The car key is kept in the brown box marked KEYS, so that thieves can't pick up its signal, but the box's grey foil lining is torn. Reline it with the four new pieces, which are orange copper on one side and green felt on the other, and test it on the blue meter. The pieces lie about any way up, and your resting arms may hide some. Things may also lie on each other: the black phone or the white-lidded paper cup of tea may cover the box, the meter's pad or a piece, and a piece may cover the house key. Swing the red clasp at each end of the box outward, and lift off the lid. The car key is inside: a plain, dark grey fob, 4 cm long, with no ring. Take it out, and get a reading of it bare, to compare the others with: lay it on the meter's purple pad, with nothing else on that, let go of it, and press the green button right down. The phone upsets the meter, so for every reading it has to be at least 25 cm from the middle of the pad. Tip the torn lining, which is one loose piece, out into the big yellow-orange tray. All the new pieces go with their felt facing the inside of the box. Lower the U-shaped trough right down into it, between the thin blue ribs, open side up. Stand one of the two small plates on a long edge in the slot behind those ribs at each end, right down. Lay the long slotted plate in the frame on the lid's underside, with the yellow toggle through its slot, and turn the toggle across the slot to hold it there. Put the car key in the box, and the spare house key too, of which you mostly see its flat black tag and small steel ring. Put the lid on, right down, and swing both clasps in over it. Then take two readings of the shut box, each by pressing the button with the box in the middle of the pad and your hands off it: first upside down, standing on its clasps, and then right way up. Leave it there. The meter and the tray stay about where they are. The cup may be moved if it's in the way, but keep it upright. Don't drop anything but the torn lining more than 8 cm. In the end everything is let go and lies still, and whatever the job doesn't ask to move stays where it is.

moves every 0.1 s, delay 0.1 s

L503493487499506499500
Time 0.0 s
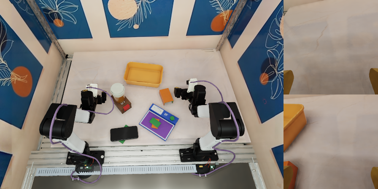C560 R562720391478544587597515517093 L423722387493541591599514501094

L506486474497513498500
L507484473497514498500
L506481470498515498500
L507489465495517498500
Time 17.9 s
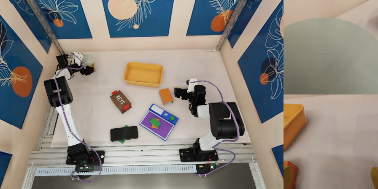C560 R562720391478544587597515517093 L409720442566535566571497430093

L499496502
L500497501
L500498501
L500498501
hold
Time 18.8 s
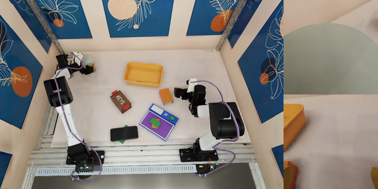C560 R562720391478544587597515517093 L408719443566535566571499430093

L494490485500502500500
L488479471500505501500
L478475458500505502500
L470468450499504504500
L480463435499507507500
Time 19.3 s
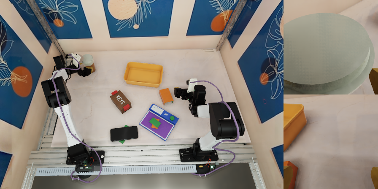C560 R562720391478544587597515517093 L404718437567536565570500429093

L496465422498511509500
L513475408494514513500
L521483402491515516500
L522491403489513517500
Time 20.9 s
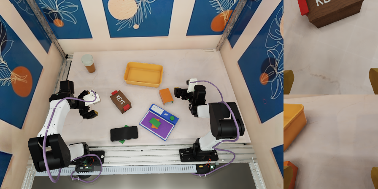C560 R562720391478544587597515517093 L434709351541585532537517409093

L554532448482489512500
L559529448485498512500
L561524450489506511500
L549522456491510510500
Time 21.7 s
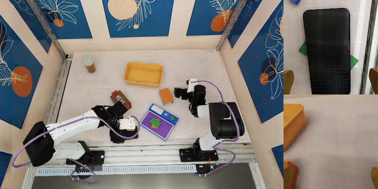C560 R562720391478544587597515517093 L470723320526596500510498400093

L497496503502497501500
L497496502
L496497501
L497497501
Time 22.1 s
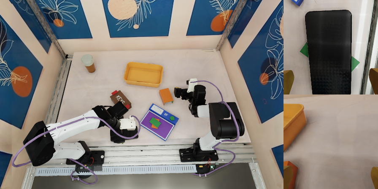C560 R562720391478544587597515517093 L471723321526596502512499401093

L497497500
L497497499
L497498498
L497499497
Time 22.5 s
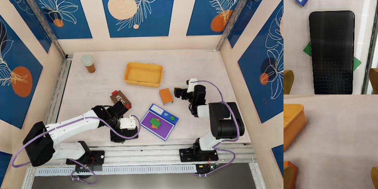C560 R562720391478544587597515517093 L471722322527596504513500401093

L498501498
L498501498
L498501498
L498501498
hold
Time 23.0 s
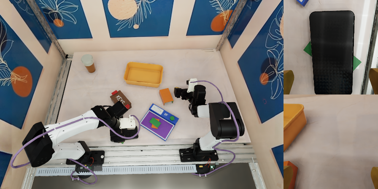C560 R562720391478544587597515517093 L470722322526596504513500401093

hold
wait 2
L502507500501501499500
L503513500502500497500
L503518499503500496500
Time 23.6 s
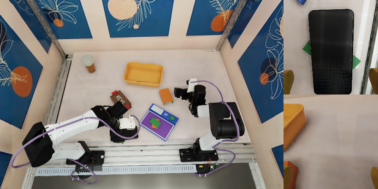C560 R562720391478544587597515517093 L470722321526596503513500401093

L502519498503500496500
L504516500503500496500
L507513503504500495500
L507514503504500495500
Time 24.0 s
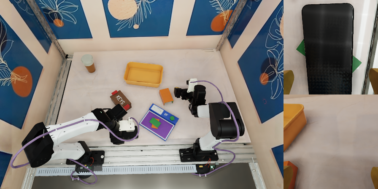C560 R562720391478544587597515517093 L470727320527596504513501401093

L505515502504500495500
L505515502504500495500
L505512502504500495500
L505508502504500496500
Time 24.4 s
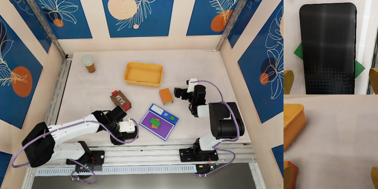C560 R562720391478544587597515517093 L470730320529595506513502401093

L505505502503500496500
L504505502503500497500
L503505501502500498500
L502506501
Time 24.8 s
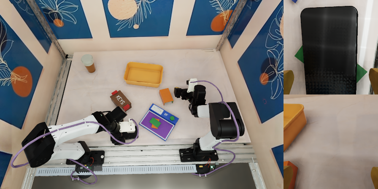C560 R562720391478544587597515517093 L471730321531595507512503401093

L501505500
L501503501
hold
hold
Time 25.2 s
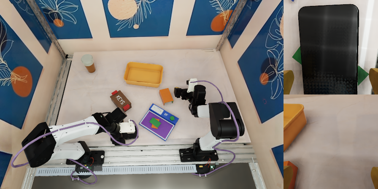C560 R562720391478544587597515517093 L471732321532594508513504401093

hold
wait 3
L499503499497500503500
L499507499495500507500
L500509500494500508500
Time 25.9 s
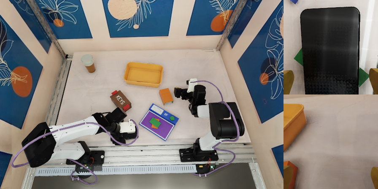C560 R562720391478544587597515517093 L471732321532594508513504401093

L502508502494500507500
L504503503497500504500
L505501504
L503502502
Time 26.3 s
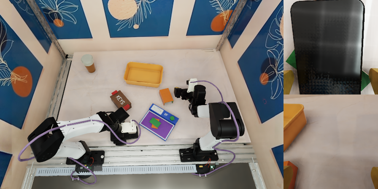C560 R562720391478544587597515517093 L471735321527596504512501401093

L502502502
L503500502
L503500502
L503500502499500501494
L503500502499500501494
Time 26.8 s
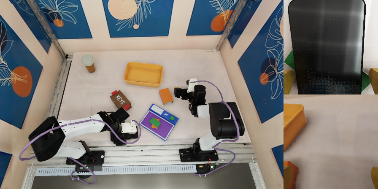C560 R562720391478544587597515517093 L471736321526596504512501401090

L502500502499500501488
L503499502499500501488
L503498502499500500488
L502499501499500500488
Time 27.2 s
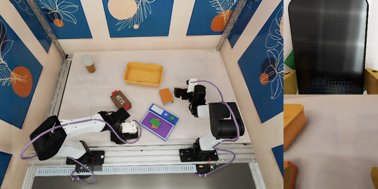C560 R562720391478544587597515517093 L471736321525597503512500401077

L501498500499500500488
L501499500499500500494
L500499500499500500494
L490485492496500504494
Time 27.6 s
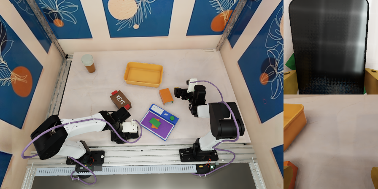C560 R562720391478544587597515517093 L472736322525597503512500401076

L481471484493500507504
L479457486495499506500
L479451488497498503500
L466454496497495501500
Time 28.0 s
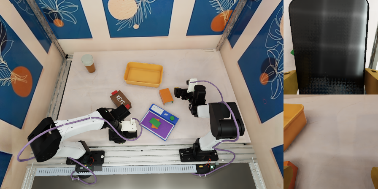C560 R562720391478544587597515517093 L470726320522598501512498401076

L453461502497492501500
L445468513498489500500
L447472518499492499500
L450475528502492498500
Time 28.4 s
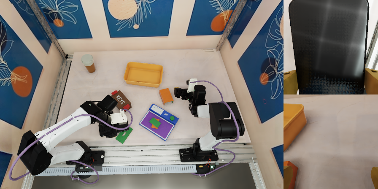C560 R562720391478544587597515517093 L455714327522597505530498405076

L452476536506492496500
L451480539505487497500
L451485540502483498500
L455491549501484498500
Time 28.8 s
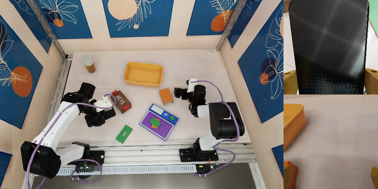C560 R562720391478544587597515517093 L439708340521597515549503413076

L459494557503485498500
L465498566505483498500
L469500573507480498500
L475508582510476497500
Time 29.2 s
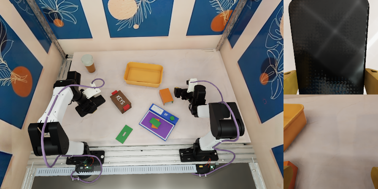C560 R562720391478544587597515517093 L424708357517597516567500425076

L477515587511471498500
L490530580510474498500
L500540574508479499500
L505543546503487500500
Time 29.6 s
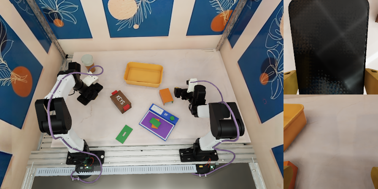C560 R562720391478544587597515517093 L419720382514597522584500446076

L509540523499494500500
L505521511500497500500
L501508508502498501500
L499502506503498501500
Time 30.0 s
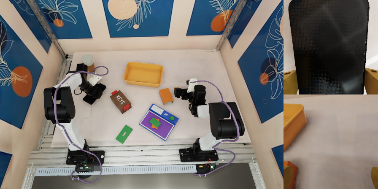C560 R562720391478544587597515517093 L421730386514597519586498450076

L499501506503499501500
L499501505503499501500
L499501505503500501500
L500501504
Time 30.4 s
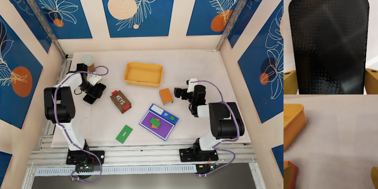C560 R562720391478544587597515517093 L421729387513597520587499451076

L500502501
L501502499
L501502497
L501502497
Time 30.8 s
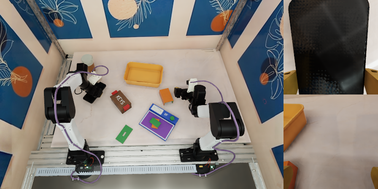C560 R562720391478544587597515517093 L421730388513597522587500450076

L500501497
hold
hold
hold
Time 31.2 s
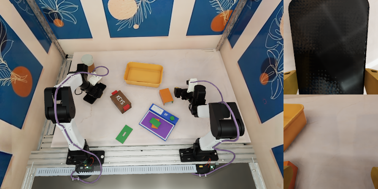C560 R562720391478544587597515517093 L421730387513597521587500450076

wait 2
L500505500
L500510500
L500513501
L500513502
L500513503
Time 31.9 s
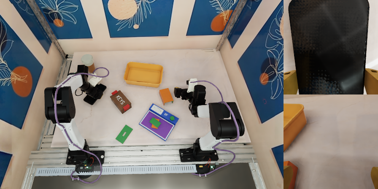C560 R562720391478544587597515517093 L421732387513597521587500450076

L500513502
L500515501
L500515501
L500515501
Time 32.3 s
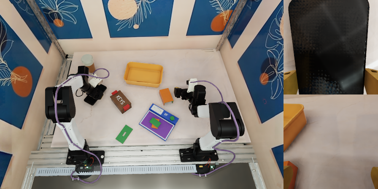C560 R562720391478544587597515517093 L421734387513597522587500450076

L500512501
L500509501
L500507501499500500518
L500506501499500500518
